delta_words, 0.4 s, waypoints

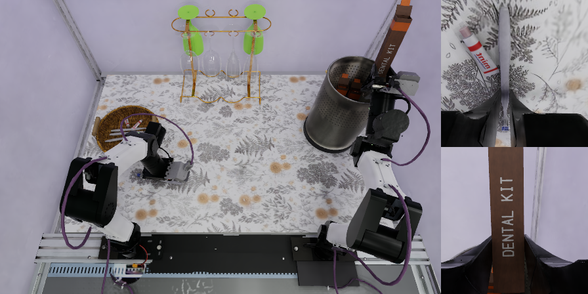R 439 558 573, 17 -46 87, 98 -4 -21, 34. L -230 928 411, 20 98 -5, -20 -1 -98, 9. Camera 943, 0 86 50, 100 1 0

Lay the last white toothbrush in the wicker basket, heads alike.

R right 7 up 9 near 2 tipaway 3 cw 2 tipleft 1 close 10 L down 1 near 2 tipaway 0 close 9
